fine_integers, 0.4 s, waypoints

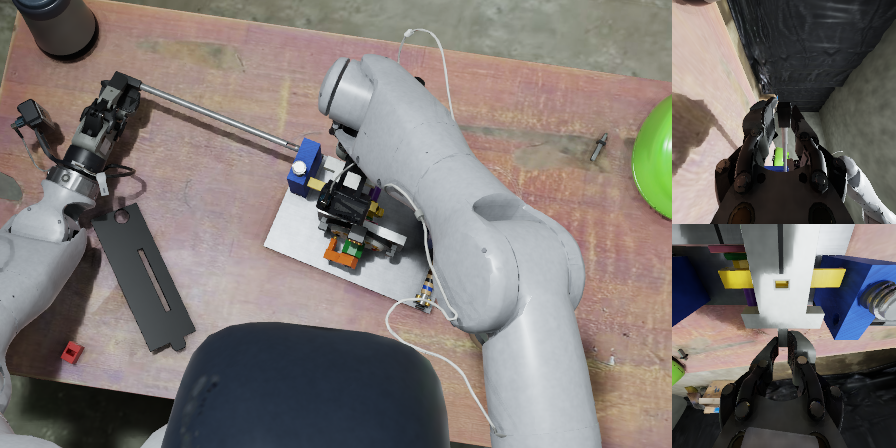R 481 -7 110, 0 0 -100, 24 97 0, 12. L 525 359 109, 97 -24 -1, 1 -1 100, 17. Camera 181 -15 1303, 15 2 -99, 15 -99 0
48101,-706,11000,-3760,-31188,24,1204,52526,35941,10944,13262,10301,10289,1706

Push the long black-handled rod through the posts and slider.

48188,-399,10972,-3700,-31232,76,0,52304,35177,10689,13329,10325,10247,0
